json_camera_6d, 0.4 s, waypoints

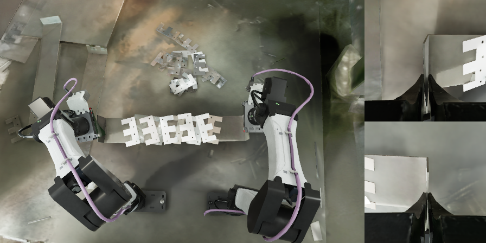R 221 21 833, -10 2 100, 100 0 10, 2. L -280 37 830, 24 -13 96, 95 -18 -27, 6. Camera 890, 1 -31 -95
{"right": {"position": [0.221, 0.021, 0.833], "rotation": [0.002, -1.000, 0.017, 0.995, 0.003, 0.095], "gripper": 0.002}, "left": {"position": [-0.280, 0.037, 0.830], "rotation": [-0.208, -0.975, -0.077, 0.947, -0.181, -0.265], "gripper": 0.006}}

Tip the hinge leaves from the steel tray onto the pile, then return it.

{"right": {"position": [0.223, 0.020, 0.835], "rotation": [0.009, -1.000, 0.018, 0.996, 0.010, 0.085], "gripper": 0.000}, "left": {"position": [-0.280, 0.032, 0.829], "rotation": [-0.212, -0.972, -0.100, 0.944, -0.177, -0.279], "gripper": 0.000}}
